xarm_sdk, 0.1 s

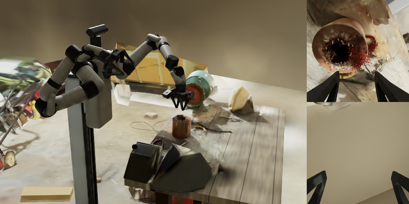R 277 -261 423, 93 0 -38, 13 94 31, 89. L 446 41 148, 0 -1 -100, -84 55 -1, 48. Camera 895 -1664 819, -31 89 -34, 94 33 0
right.set_servo_cartesian([277.5, -261.0, 422.7, 140.8, 60.8, 136.7])
right.set_gripper_position(843)
left.set_servo_cartesian([446.0, 41.4, 148.3, -179.5, -0.6, -123.2])
left.set_gripper_position(456)

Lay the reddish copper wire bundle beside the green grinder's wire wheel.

left.set_servo_cartesian([447.6, 41.9, 120.5, -180.2, -0.4, -122.8])
left.set_gripper_position(452)
